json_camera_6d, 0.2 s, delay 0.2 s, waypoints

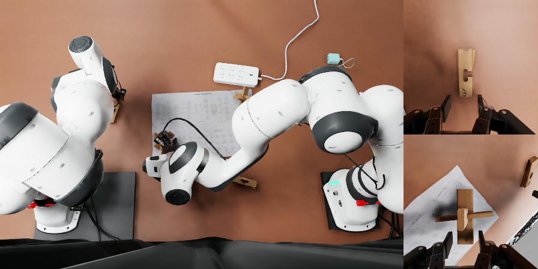R -121 10 1095, -16 -47 87, -71 -56 -43, 46. L -350 -140 1151, -1 33 94, -97 -23 7, 46. Camera 1102, 1 -33 -94
{"right": {"position": [-0.121, 0.010, 1.095], "rotation": [-0.687, 0.683, 0.248, -0.710, -0.558, -0.430], "gripper": 0.046}, "left": {"position": [-0.350, -0.140, 1.151], "rotation": [-0.237, 0.916, -0.325, -0.971, -0.227, 0.068], "gripper": 0.046}}

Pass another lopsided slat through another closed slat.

{"right": {"position": [-0.117, 0.009, 1.095], "rotation": [-0.693, 0.674, 0.253, -0.707, -0.568, -0.422], "gripper": 0.046}, "left": {"position": [-0.350, -0.140, 1.151], "rotation": [-0.234, 0.916, -0.326, -0.972, -0.223, 0.072], "gripper": 0.046}}
